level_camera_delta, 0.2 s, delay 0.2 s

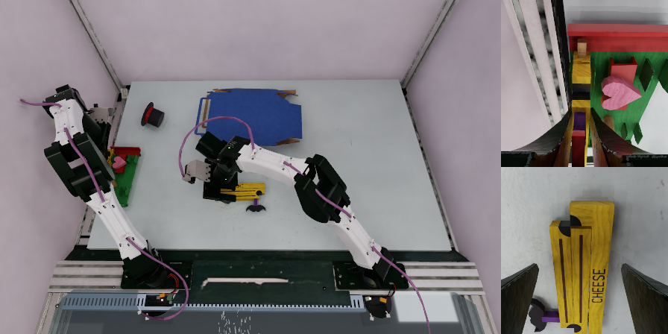R -105 908 429, -36 93 -2, -3 1 100, 82. L -515 864 540, 1 99 11, 100 -1 -5, 16. Camera 941, -2 87 49, 100 3 0

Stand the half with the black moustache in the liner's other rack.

R500506500500500500501 L500500500500500500484
